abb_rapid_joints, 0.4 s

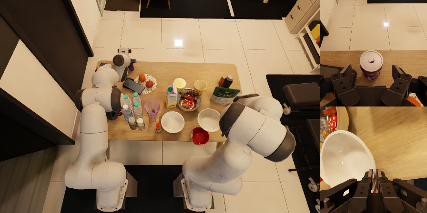R joints -20 6 -19 -150 46 137 -101, 341 -435 153, 19 44 -88, -33 -81 -48, 7. L joints 1 58 -2 -80 15 178 -57, 860 212 149, 65 -2 -76, -4 -100 0, 72. Camera -97 -11 1257, 45 -2 -89, 0 -100 2
T_ROB_R: MoveAbsJ [-20.1,5.8,-18.9,-149.8,45.9,136.7,-100.8], vmax, fine, tool0;
T_ROB_R: g_MoveTo 7.2;
T_ROB_L: MoveAbsJ [0.7,58.0,-2.4,-80.0,14.5,178.3,-57.0], vmax, fine, tool0;
T_ROB_L: g_MoveTo 71.9;

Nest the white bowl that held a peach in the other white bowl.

T_ROB_R: MoveAbsJ [-16.0,3.7,-14.9,-151.0,41.5,135.0,-101.1], vmax, fine, tool0;
T_ROB_R: g_MoveTo 0.2;
T_ROB_L: g_MoveTo 71.5;
